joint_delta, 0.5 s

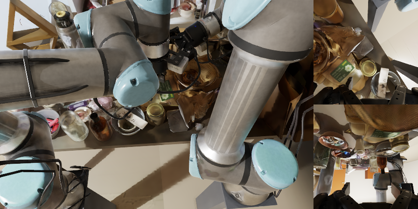R joints 75 -78 110 -65 -39 -154, 410 -63 205, -32 88 -34, -94 -34 0, 88. L joints 20 -99 118 -109 -90 -126, 265 -28 202, 0 0 -100, -83 56 0, 77. Camera -123 -10 724, 53 -3 -85, -8 -100 -1

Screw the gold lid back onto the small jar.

done
